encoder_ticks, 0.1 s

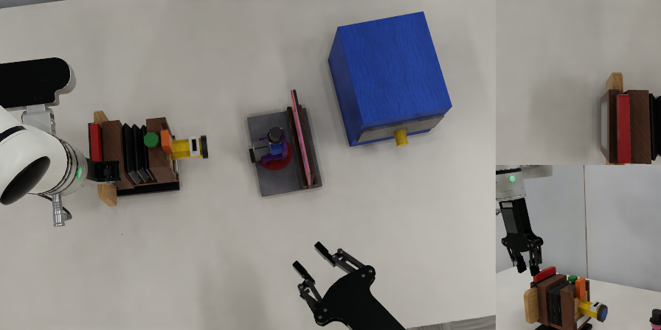R joints -36 99 -150 -99 -159 27 160, 233 -67 170, 82 52 -24, 54 -84 0, 29. L joints -49 -89 111 90 -54 -98 -49, 379 191 165, 17 -1 -99, -4 -100 0, 31. Camera 168 24 921, 26 -4 -97, -14 -99 0
1635,3169,337,917,236,2353,3872,29,1487,1031,3315,3070,1430,938,1493,31

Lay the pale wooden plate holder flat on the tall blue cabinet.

1635,3169,337,917,236,2353,3872,29,1533,1024,3334,3138,1467,952,1460,33
